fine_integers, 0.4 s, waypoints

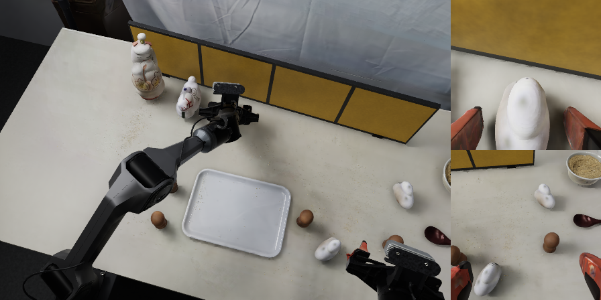R 203 -320 227, 74 -10 -66, -12 -99 2, 99. L 567 95 24, 67 14 -73, 16 -99 -3, 68. Camera -8 -48 985, 42 11 -90, 26 -97 0
20297,-31965,22750,27974,-1562,12620,9879,56715,9469,2355,-28328,-2132,-11085,6831

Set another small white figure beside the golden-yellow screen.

20320,-31995,22808,28001,-1557,12432,9956,57060,8966,2825,-28438,-2112,-11369,7152
